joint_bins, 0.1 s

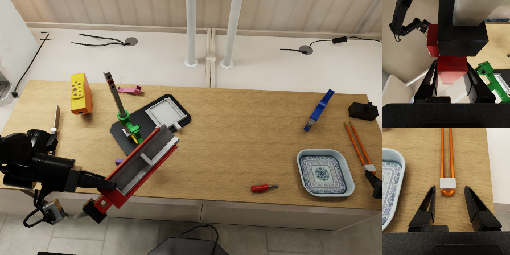R joints -46 132 -36 -48 41 -39, 366 -535 59, 85 10 -52, 12 -99 1, 45. L joints 3 105 -48 44 -67 -147, 220 189 228, 1 -92 -39, 42 36 -83, 38. Camera 40 -6 774, 53 4 -85, 7 -100 0

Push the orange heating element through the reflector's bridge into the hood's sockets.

129 130 127 127 127 130 127 128 128 128 128 128 128 75
